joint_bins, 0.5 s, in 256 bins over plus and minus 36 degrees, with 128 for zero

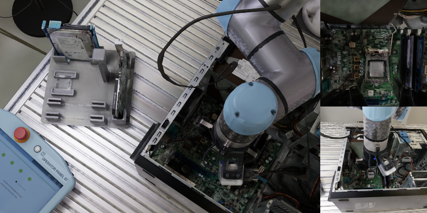R joints 64 -81 121 -130 -89 -24, 481 -82 67, 0 0 -100, 5 100 0, 54. Camera 710 -107 951, -26 -16 -95, -51 86 0

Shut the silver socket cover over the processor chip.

128 129 127 128 128 128 40
